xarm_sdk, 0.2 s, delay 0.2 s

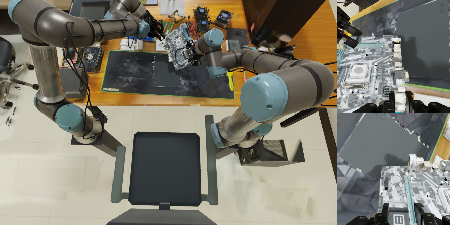R 404 -120 129, 34 25 -91, 81 41 42, 41. L 531 36 135, -20 -61 -76, -7 79 -62, 19. Camera -273 -15 1066, 34 0 -94, 2 -100 1
right.set_servo_cartesian([403.7, -119.9, 129.1, 155.3, -3.8, 118.2])
right.set_gripper_position(398)
left.set_servo_cartesian([531.0, 36.0, 134.7, -141.1, -11.4, 175.9])
left.set_gripper_position(185)

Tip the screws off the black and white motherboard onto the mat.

right.set_servo_cartesian([402.3, -115.8, 138.4, 147.5, 5.4, 123.8])
right.set_gripper_position(9)
left.set_servo_cartesian([510.8, 50.6, 155.8, -137.6, -0.1, 181.0])
left.set_gripper_position(4)
